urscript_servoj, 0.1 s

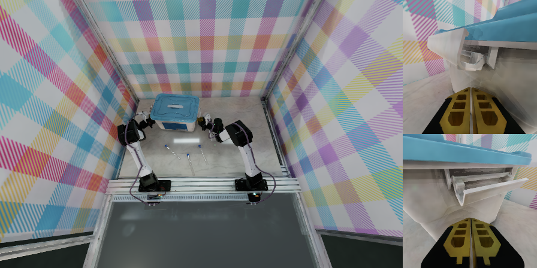R joints 28 135 65 68 -27 0, 467 28 88, 58 82 -5, 82 -58 -1, 0. L joints 23 140 68 81 72 -10, 504 352 95, 67 -74 4, -75 -67 4, 0. Camera -173 -3 963, 51 1 -86, -1 -100 -2
servoj([0.4883, 2.3578, 1.1266, 1.1872, -0.4685, -0.0058]) # right
rq_move(255) # right
servoj([0.4054, 2.4521, 1.1881, 1.4130, 1.2488, -0.1793]) # left
rq_move(255) # left

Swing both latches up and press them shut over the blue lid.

servoj([0.4934, 2.3225, 1.1512, 1.1443, -0.4573, -0.0076]) # right
servoj([0.4066, 2.3886, 1.1560, 1.3600, 1.2148, -0.1642]) # left
